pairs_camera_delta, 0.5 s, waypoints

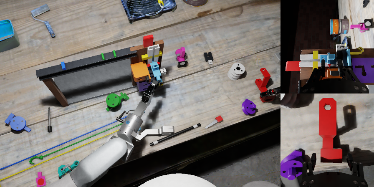R 551 0 1098, -4 17 98, 98 -17 7, 68. L 50 -27 945, 47 -81 34, 0 38 92, 27. Camera 1067, 0 -39 -92

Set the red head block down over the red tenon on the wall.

R: position x=-1 y=+6 z=+23 rotation rx=-0.3 ry=+0.1 rz=+0.0 grip=+1 | L: rotation rx=-0.1 ry=+0.0 rz=+0.0 grip=-1
